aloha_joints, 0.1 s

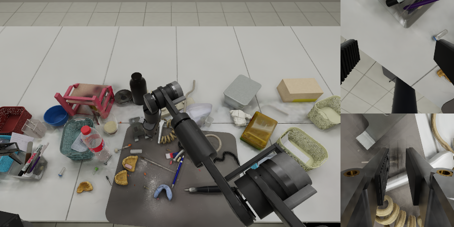R joints -29 105 57 -29 17 73 -38, 669 -37 29, 27 6 -96, 89 -40 23, 17. L joints -129 -105 90 -102 22 145 -32, 453 413 164, -8 2 -100, 64 -76 -7, 74. Camera 254 -114 771, 57 0 -82, 0 -100 0
[-2.251, -1.834, 1.564, -1.783, 0.388, 2.530, -0.561, 0.99, -0.507, 1.827, 0.999, -0.513, 0.300, 1.282, -0.664, 0.23]

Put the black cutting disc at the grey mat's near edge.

[-2.251, -1.834, 1.564, -1.783, 0.388, 2.530, -0.561, 0.99, -0.506, 1.831, 1.002, -0.494, 0.298, 1.269, -0.673, 0.22]
